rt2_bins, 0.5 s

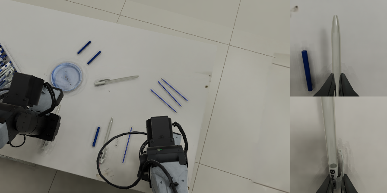R 197 -128 17, -1 0 -100, -3 -100 0, 12. L 249 188 32, 17 -4 -98, -4 -100 3, 7. Camera 134 -104 812, 31 7 -95, 22 -97 0

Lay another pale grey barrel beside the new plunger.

0 128 128 128 128 128 128 236 128 128 119 127 129 129 247
